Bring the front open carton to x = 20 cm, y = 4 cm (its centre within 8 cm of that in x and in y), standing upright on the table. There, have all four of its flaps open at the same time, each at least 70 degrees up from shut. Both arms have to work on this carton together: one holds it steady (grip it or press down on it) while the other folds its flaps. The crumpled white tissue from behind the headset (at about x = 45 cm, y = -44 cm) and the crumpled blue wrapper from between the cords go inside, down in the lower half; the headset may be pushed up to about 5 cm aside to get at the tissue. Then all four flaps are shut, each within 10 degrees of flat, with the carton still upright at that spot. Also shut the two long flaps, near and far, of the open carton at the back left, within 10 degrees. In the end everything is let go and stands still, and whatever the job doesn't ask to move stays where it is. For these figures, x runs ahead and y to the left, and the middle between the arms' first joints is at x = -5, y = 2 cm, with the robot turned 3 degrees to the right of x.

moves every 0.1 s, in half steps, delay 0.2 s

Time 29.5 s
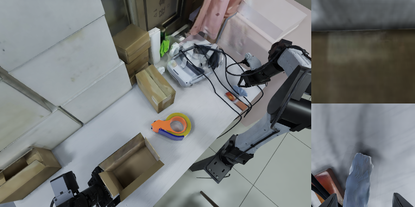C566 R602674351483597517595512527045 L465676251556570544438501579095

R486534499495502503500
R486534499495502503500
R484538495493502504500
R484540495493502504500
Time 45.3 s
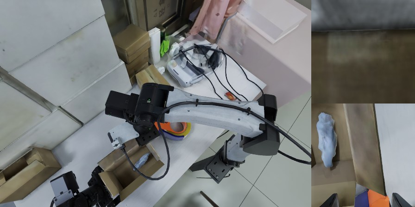C566 R487644287480598491451498587043 L465676251556570544438501579095

R532476572501510511500
R524474558501508511500
R523476556502506512506
R523476556502506512506
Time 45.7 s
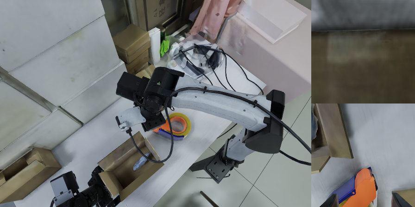C566 R491644296479597493457497590043 L465676251556570544438501579095

R528476569502508512500
R523476556504508511500
R519478554504506511500
R516478557504506511500
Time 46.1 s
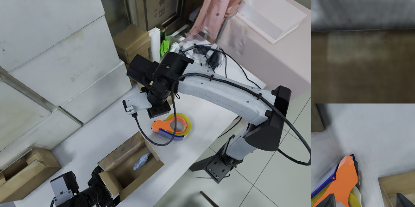C566 R496643309475597495464495593048 L465676251556570544438501579095

R520480571503508514500
R515480558504508511500
R509484560504506511505
R504488564504506511505
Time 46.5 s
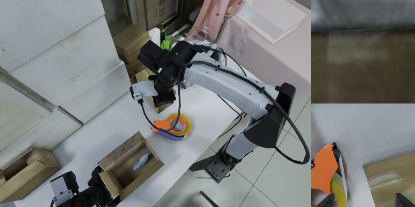C566 R500643319472596498471493595048 L465676251556570544438501579095

R506492579502510512500
R505492566504508511500
R502494564504506511500
R499494567504506511500
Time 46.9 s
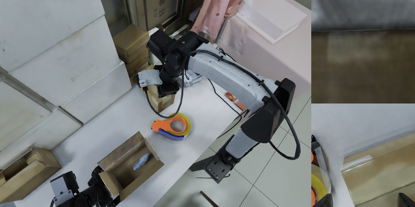C566 R503644330470595501477492597053 L465676251556570544438501579095

R501498582504510511500
R502496568504510511500
R501498566506508510500
R500498569505508513500
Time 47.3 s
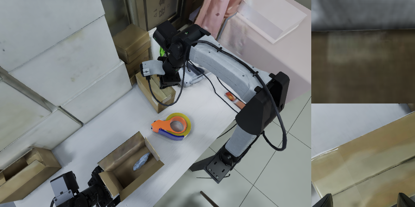C566 R505647341467594503483491598053 L465676251556570544438501579095

R499502583505510513500
R500500569506510510500
R498500570506510510500
R498498573506510510500
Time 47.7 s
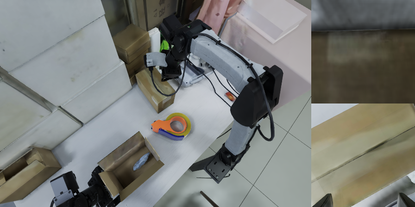C566 R507650351465593506490490599053 L465676251556570544438501579095

R497500584507512512500
R501500571506510510500
R502500561503508510500
R496494550503506510500
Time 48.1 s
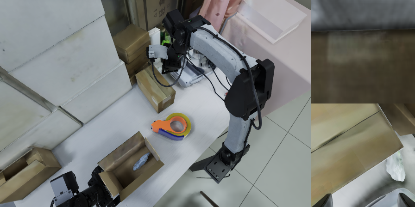C566 R508652360463592509495488599053 L465676251556570544438501579095

R494492550506506510500
R497494543505506509500
R497492536504506507500
R495490532504504507500
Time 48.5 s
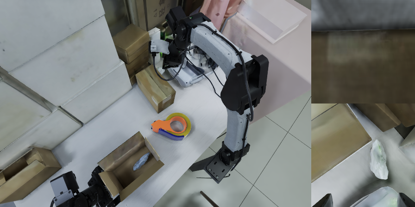C566 R509654368461592512500487599053 L465676251556570544438501579095

R496490530502504508500
R497492527502504508500
R498492529502504508500
R497492527503504505500
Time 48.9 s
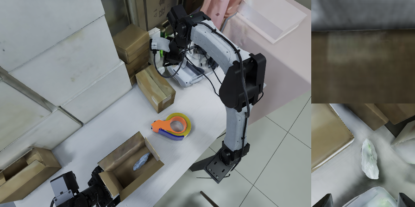C566 R509654371461591513501487599053 L465676251556570544438501579095

R495490524503504505500
R493488516503502505500
R495488512503502505500
R494486510
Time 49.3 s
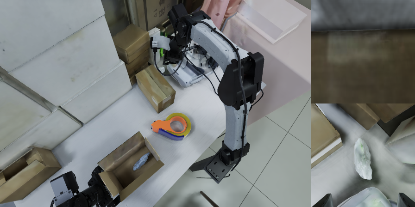C566 R510655374460591513503487599053 L465676251556570544438501579095

R495488512
R496488509
R496490509
R497494506
R498496504
hold
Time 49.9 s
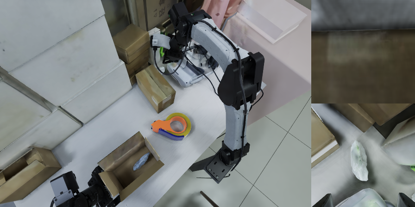C566 R509654375458590515503485599053 L465676251556570544438501579095

hold
hold
R498530501498490501500
R497560502498480504500
R496560500498480504500
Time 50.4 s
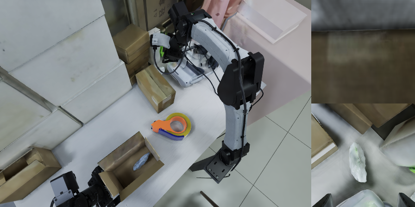C566 R509654375458589515504485599053 L465676251556570544438501579095

R497580495497476502500
R493582495500470504500
R493564495500474504500
R485566497501480502500
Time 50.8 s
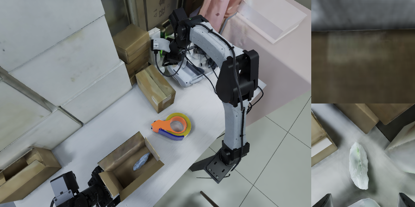C566 R508662376455589510497487599053 L465676251556570544438501579095

R476558498501488502500
R472556495501490502500
R475550493500492500500
R474546487499492498500
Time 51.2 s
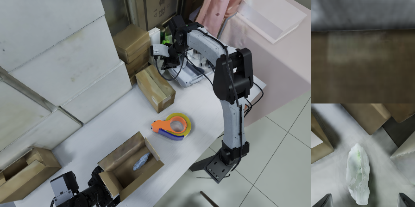C566 R507672378453588508491486599053 L465676251556570544438501579095

R476538486499494498500
R479536484
R487532485
R488532484
